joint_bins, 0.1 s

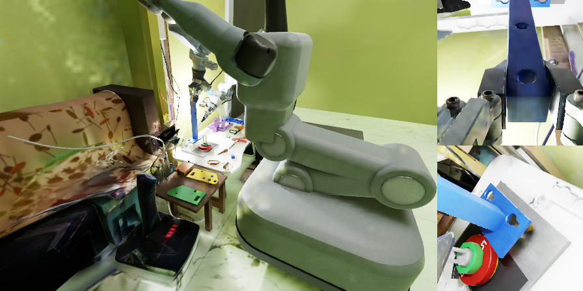R joints -143 -35 63 88 105 -5 -43, 449 -163 102, 13 81 -57, 63 -52 -59, 101. L joints 121 84 -94 -101 -11 -4 64, 423 -78 251, 25 -1 -97, 4 100 0, 24. Camera -223 800 567, 44 -77 -46, -87 -49 -1

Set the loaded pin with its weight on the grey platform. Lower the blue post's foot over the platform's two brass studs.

128 128 128 128 128 128 128 255 129 128 129 128 129 129 127 0
